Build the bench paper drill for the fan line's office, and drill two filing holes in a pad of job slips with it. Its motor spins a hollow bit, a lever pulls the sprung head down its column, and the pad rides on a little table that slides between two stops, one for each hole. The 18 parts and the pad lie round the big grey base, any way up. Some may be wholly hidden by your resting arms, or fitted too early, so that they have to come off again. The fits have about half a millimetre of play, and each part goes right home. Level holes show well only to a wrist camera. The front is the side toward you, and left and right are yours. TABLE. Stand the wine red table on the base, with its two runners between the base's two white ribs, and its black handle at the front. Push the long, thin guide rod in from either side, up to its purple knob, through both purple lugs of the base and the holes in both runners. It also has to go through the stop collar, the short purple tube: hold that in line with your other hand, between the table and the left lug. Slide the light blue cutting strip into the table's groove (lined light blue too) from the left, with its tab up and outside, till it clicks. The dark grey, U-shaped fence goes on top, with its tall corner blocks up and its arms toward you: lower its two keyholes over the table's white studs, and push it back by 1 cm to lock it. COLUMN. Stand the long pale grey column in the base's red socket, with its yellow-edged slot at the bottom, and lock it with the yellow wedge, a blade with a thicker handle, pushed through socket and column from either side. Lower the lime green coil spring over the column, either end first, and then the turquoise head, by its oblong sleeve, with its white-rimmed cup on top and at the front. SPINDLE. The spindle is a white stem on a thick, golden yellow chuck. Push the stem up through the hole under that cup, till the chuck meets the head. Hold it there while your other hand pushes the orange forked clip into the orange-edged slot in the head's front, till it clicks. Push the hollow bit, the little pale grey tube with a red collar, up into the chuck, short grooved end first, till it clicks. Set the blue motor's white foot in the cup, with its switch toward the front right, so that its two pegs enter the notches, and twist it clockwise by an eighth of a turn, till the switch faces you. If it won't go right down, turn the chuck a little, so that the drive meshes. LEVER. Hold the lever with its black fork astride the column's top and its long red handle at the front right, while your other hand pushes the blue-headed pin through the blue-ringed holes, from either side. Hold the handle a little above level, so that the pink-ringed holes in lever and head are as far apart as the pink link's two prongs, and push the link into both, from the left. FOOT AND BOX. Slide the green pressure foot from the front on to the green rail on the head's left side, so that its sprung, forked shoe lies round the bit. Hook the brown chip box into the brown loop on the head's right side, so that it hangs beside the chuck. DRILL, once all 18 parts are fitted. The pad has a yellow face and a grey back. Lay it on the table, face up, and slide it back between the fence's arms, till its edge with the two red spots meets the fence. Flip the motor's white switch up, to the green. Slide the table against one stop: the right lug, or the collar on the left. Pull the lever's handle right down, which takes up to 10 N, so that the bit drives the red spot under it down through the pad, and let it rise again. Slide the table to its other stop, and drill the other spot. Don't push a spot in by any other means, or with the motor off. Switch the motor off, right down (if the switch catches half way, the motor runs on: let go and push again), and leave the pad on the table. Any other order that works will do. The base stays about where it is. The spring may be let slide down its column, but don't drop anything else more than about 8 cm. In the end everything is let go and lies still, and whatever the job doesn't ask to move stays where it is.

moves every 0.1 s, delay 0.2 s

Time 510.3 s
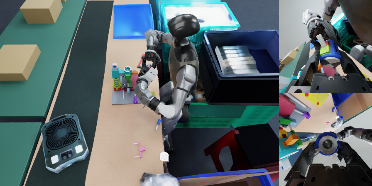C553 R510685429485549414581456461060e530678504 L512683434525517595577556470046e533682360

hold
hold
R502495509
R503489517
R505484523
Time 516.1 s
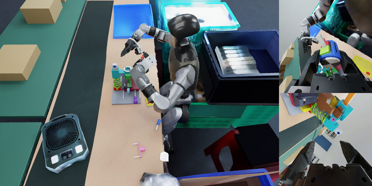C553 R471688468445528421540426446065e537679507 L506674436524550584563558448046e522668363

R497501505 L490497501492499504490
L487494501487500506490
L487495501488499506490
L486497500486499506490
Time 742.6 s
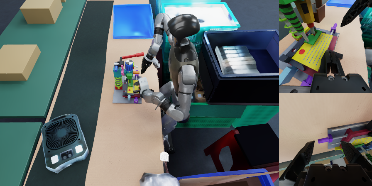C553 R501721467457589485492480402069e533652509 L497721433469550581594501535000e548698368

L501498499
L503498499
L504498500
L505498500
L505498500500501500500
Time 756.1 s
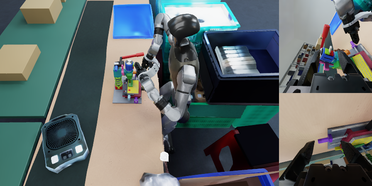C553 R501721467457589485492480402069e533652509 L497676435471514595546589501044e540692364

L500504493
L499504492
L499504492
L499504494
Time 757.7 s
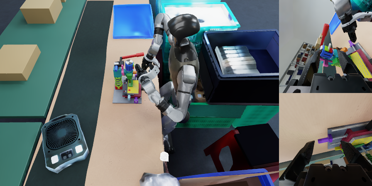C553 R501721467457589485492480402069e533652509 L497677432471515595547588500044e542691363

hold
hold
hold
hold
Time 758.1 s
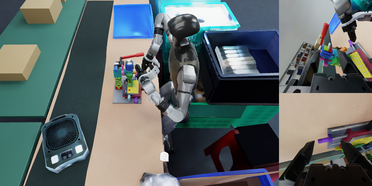C553 R501721467457589485492480402069e533652509 L497677432471516594547588500044e542691363

hold
hold
hold
hold
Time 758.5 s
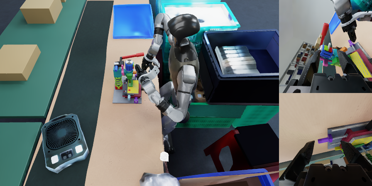C553 R501721467457589485492480402069e533652509 L497677432471516594547588500044e542691363

hold
hold
hold
hold
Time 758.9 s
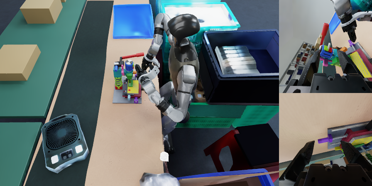C553 R501721467457589485492480402069e533652509 L497677432471516594547588500044e542691363

hold
hold
hold
hold
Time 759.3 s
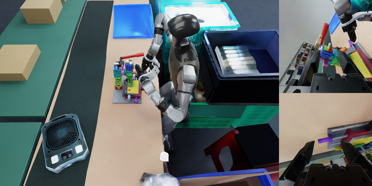C553 R501721467457589485492480402069e533652509 L497677432471515594547588500044e542691363

hold
hold
hold
hold
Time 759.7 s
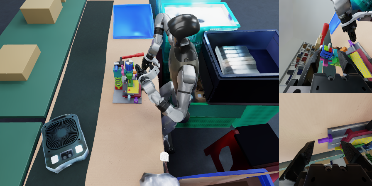C553 R501721467457589485492480402069e533652509 L497677432471515594547588500044e542691363

hold
hold
hold
hold
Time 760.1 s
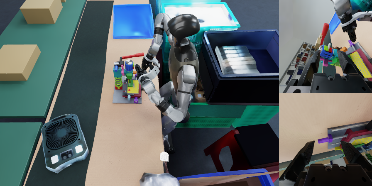C553 R501721467457589485492480402069e533652509 L497677432471515594547588500044e542691363

hold
hold
hold
hold
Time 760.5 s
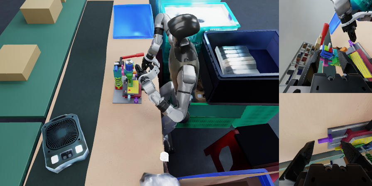C553 R501721467457589485492480402069e533652509 L497677432471515594547588500044e542691363

hold
hold
hold
hold
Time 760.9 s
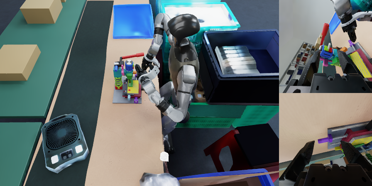C553 R501721467457589485492480402069e535654510 L497677432471515594547588500044e542691363

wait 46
Re509510504
Re518521508
R493495499e523528508
R482487497500499507500e522530506
R481486499501498508500e521533503
R488490504502499505500e521535500
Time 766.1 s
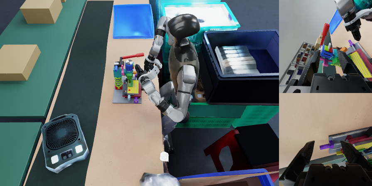C553 R504723466461591484490478403069e540662511 L497677432471515594547588500044e542691363

R495496508503500502500e522538497
R499500510503502500500e523540493
R502502511503503499500e523542489
R503502511502503499500e521537487
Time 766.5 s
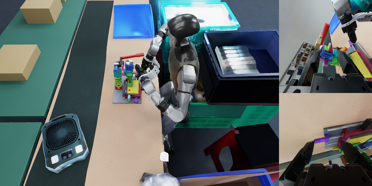C553 R501720465457588482495477403069e545673511 L497677432471515594547588500044e542691363

R503502509501503499500
R503502507501503499500
R503503503
R503503501
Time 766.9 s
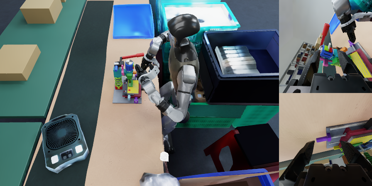C553 R500720467456588485493480402069e548680509 L497677432471515594547588500044e542691363

R502502501
hold
hold
hold
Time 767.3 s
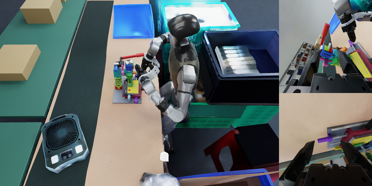C553 R501721468456589485492480402069e550682508 L497677432471515594547588500044e542691363

hold
hold
hold
hold
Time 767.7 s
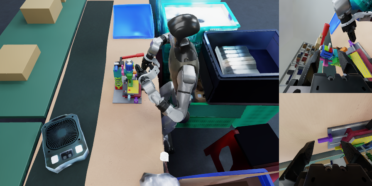C553 R501721467456589485492480402069e550682508 L497677432471515594547588500044e542691363

R504486499493500501500
R507473499486501502500
R507464495480500503500
R502461492477500505500
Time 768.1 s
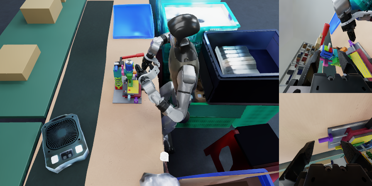C553 R503718468457588481490474404069e553680509 L497677432471515594547588500044e542691363

R501463492476500505494
R501465494476500505494
R500467495477500505490
R501468495477500504493
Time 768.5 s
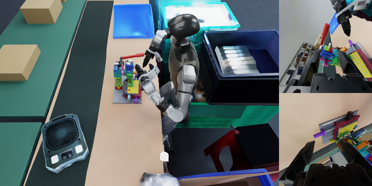C553 R505707467453578458490448415064e561676510 L497677432471515594547588500044e542691363

R501470494477500504491
R502471494476501503494e510509494
R502471494476501503491
R502471494476501502494
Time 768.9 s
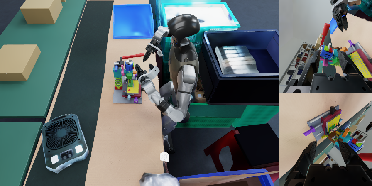C553 R505697465448561440492427432053e566677508 L497677432471515594547588500044e542691363

R502472494476500502491
R501472494476500503493
R501473493476501503490
R501473493476501502493
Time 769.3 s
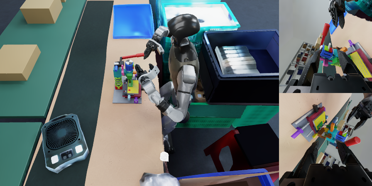C553 R505688463445541427495411454042e569680506 L497677432471515594547588500044e542691363

R500473492475501502495
R499473491475500502500
R497473488476500502500
R495473485476500502500
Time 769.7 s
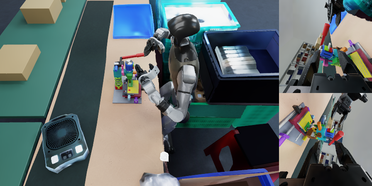C553 R505679460443517420498402480035e570684504 L497677432471515594547588500044e542691363

R497482488484500501500
R500491493492499500500
R502496497497499499500
R502497498497499500500
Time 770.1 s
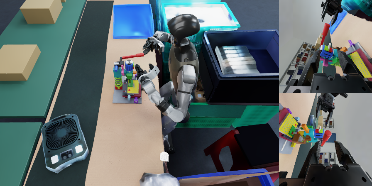C553 R503673457441501419500400498035e569687502 L497677432471515594547588500044e542691363

R502497498
R502498498
R501499498
R501499499
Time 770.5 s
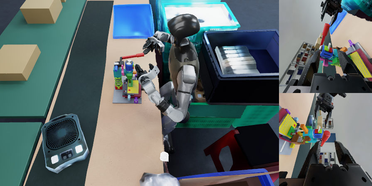C553 R503673457441500419500400500035e569687501 L497677432471515594547588500044e542691363

hold
hold
hold
hold
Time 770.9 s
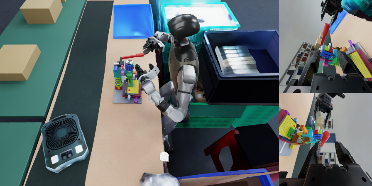C553 R503672457442499419500400501035e569687501 L497677432471515594547588500044e542691363

hold
hold
hold
hold
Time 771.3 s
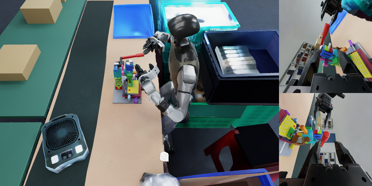C553 R503672457442499419500400501035e569687501 L497677432471515594547588500044e542691363

hold
hold
hold
hold
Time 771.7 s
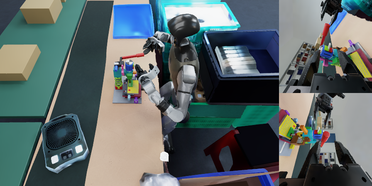C553 R503672457442499419500400501035e569687501 L497677432471515594547588500044e542691363

hold
hold
hold
hold
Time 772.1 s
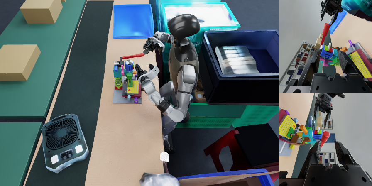C553 R503672457442499419500400501035e569687501 L497677432471515594547588500044e542691363

hold
hold
R494500491
R488500482
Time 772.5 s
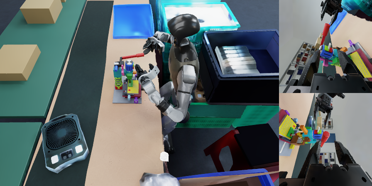C553 R503672457442499419500400501035e568688501 L497677432471515594547588500044e542691363

R484502476
R483504475
R490512483
R497519492
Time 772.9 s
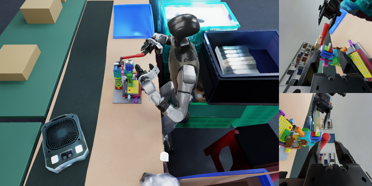C553 R498672450443498418501400503035e564690500 L497677432471515594547588500044e542691363

R501523498
R501523499
R501526499504499499500
R501527500504499499500
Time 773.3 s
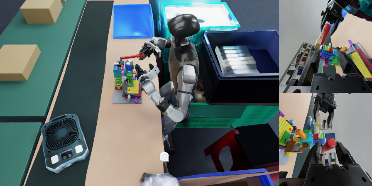C553 R498677448442496418500400504035e564693498 L497677432471515594547588500044e542691363

R501524500503500499500
R500523500504500498500
R499522500504500498500
R498523500504500498500
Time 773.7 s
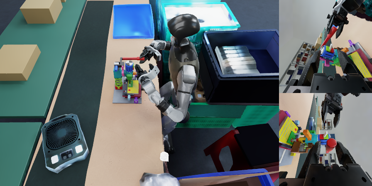C553 R498683448443496418501400504035e565695495 L497677432471515594547588500044e542691363

R498523499504500498500
R497522499504500499500
R498517499504500499500
R498515499503500499500
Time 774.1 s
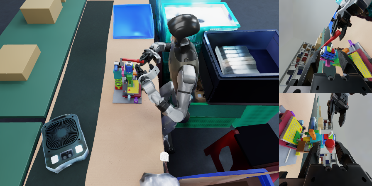C553 R498689448443498418500400503035e565696494 L497677432471515594547588500044e542691363

R498514499503500498500
R498514499503500498500
R499511499503500499500
R498510499503500499500
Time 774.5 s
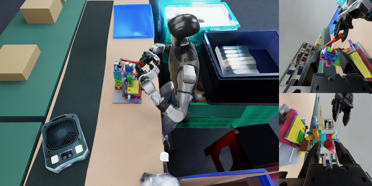C553 R497692448443498418499400503035e565697492 L497677432471515594547588500044e542691363

R498511499503500499500
R498513499504499499500
R498514499504499498500
R499514499504500498500
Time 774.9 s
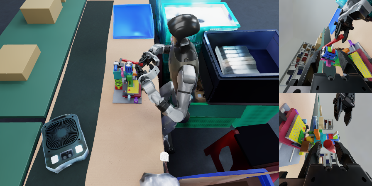C553 R497693448442496418501400504035e564698492 L497677432471515594547588500044e542691363

R500513499505500497500
R500512499505500497500
R500512499506500497500
R500512499505500497500
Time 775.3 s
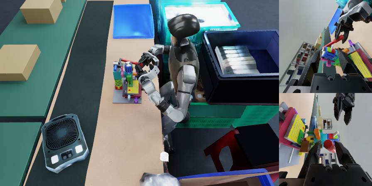C553 R496693448443495418501400505035e563698491 L497677432471515594547588500044e542691363

R500512499505500497500
R500511499505500497500
R500511499505500497500
R500510499505500497500
R500510500505500497500
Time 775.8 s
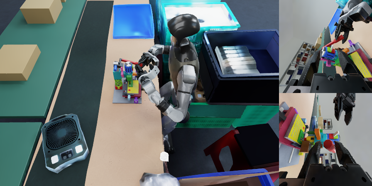C553 R496693448442495418501400505035e563698491 L497677432471515594547588500044e542691363

R500510500505500497500
R500510500504500497500
R500510500504500497500
R500510500504500497500
R500510500504500497500
R500510499504499498500
R500512500505500497500
R501514500506500496500
R500514500506500496500
R500514500506500496500
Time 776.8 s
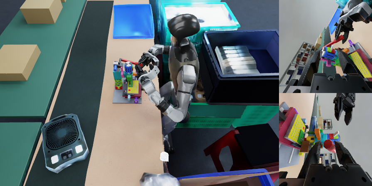C553 R496693448443495418502400505035e563698491 L497677432471515594547588500044e542691363

R500514501506500496500
R500513501506500496500
R500513500506500497500
R500513500506500497500
R500513500506500497500
R501513500505500496500
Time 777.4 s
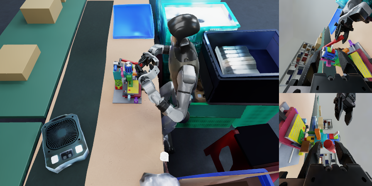C553 R496694448443495418502400504035e563698491 L497677432471515594547588500044e542691363

R501513500505500496500
R501513500505500496500
R501513500505500496500
R501513500505500496500
R501513500505500496500
R500513500505500496500
R501512500505500496500
R501501500504500498500
R502490500502500500500
R504480500
R506471500
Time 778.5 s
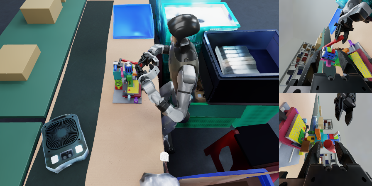C553 R496694448443498418500400502035e564697492 L497677432471515594547588500044e542691363

R505463499
R503459499497500502500
R502459498497499502500
R501460499497499501500
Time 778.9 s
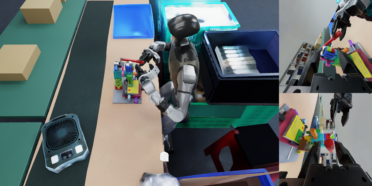C553 R497685449442502418498400499035e564694496 L497677432471515594547588500044e542691363

R499465499
R499469499498500502500
R499476499
R499479499
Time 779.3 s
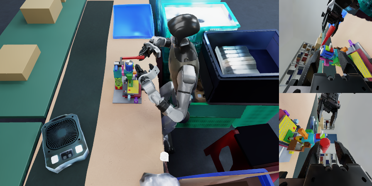C553 R497675448443502418498400499035e562691500 L497677432471515594547588500044e542691363

R499484499498500502500
R500488499498500502500
R501494499498499502500
R501497499498499503500
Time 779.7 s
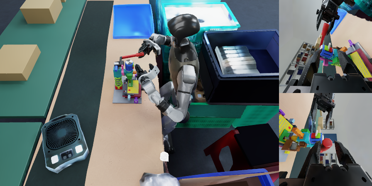C553 R497672448442502418497400499035e560690502 L497677432471515594547588500044e542691363

R501500500498499502500
R500502500
R500502500
hold
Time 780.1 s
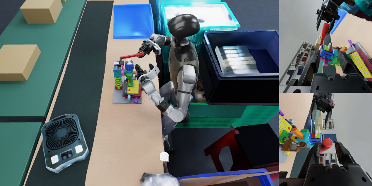C553 R497672448443501418498400501035e560690501 L497677432471515594547588500044e542691363

R500498500
R500497500
R500497500
R500498500
